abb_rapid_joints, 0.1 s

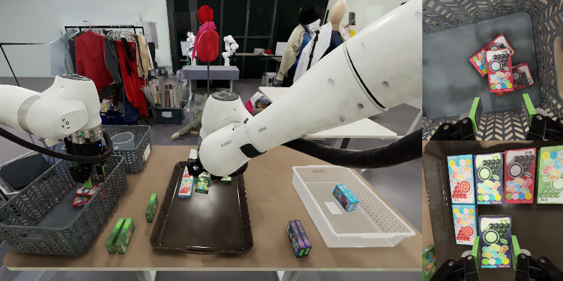R joints 24 17 19 -117 -8 148 52, 490 30 63, 18 19 -97, -3 -98 -20, 45. L joints 2 -10 -6 -139 13 130 -95, 466 401 92, 2 17 -98, 99 -13 -1, 58. Camera -17 0 532, 86 0 -51, 1 -100 0
T_ROB_R: MoveAbsJ [23.6,16.6,18.6,-116.5,-8.2,148.2,51.6], vmax, fine, tool0;
T_ROB_R: g_MoveTo 45.1;
T_ROB_L: MoveAbsJ [1.8,-9.5,-6.3,-139.3,12.8,130.4,-94.6], vmax, fine, tool0;
T_ROB_L: g_MoveTo 57.8;

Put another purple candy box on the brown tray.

T_ROB_R: MoveAbsJ [23.8,17.6,18.5,-114.9,-8.2,147.8,51.5], vmax, fine, tool0;
T_ROB_R: g_MoveTo 44.2;
T_ROB_L: g_MoveTo 58.1;
